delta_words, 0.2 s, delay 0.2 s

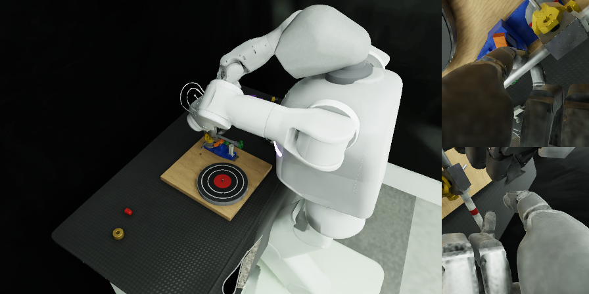R -51 902 1096, -24 40 -88, 22 -86 -45, 21, tips -41 -82 195, -38 -108 194, -21 -77 97, -3 -80 91, 17 -87 79. L 0 978 1027, -18 97 15, 52 -4 85, 10, tips -40 91 190, -39 107 190, -20 80 101, 0 82 92, 19 85 84. Camera 1086, 1 71 70, 100 -1 0

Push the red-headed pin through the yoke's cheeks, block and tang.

R right 0 tipaway 0 close 1t500500500i500500500 L right 2 down 9 near 1 tipaway 0 close 10t500500500i500500500
